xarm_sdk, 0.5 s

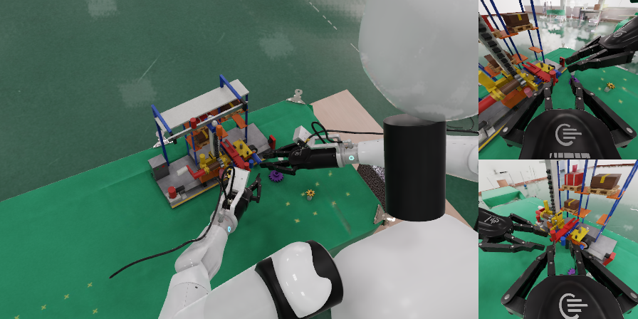R 507 -31 129, 56 72 -41, 77 -64 -7, 33. L 485 28 117, 65 -65 -40, -71 -70 0, 43. Camera -133 351 1196, 52 -24 -82, -42 -91 0
right.set_servo_cartesian([507.5, -31.2, 128.8, -170.5, -65.5, 41.7])
right.set_gripper_position(284)
left.set_servo_cartesian([484.7, 28.2, 117.4, 179.8, -66.6, -45.1])
left.set_gripper_position(372)

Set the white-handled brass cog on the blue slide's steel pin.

right.set_servo_cartesian([475.6, -70.6, 166.8, -142.4, -62.7, 13.2])
right.set_gripper_position(306)
left.set_servo_cartesian([440.3, -24.7, 93.3, 180.8, -61.8, -53.8])
left.set_gripper_position(406)
